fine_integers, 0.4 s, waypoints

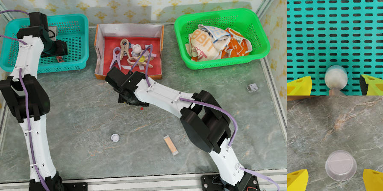R 344 21 34, 28 -2 -96, -16 -99 -3, 65. L 587 361 37, 36 4 -93, 8 -100 -1, 56. Camera 1 -2 858, 39 -1 -92, -6 -100 -1
34350,2126,3419,-30910,2625,-4398,6496,58741,36105,3659,-30611,-1234,-5700,5585

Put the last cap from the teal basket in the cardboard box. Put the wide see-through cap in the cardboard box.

34399,1645,826,-31313,2581,-4097,6504,58542,36088,1861,-30728,-1520,-5184,5668
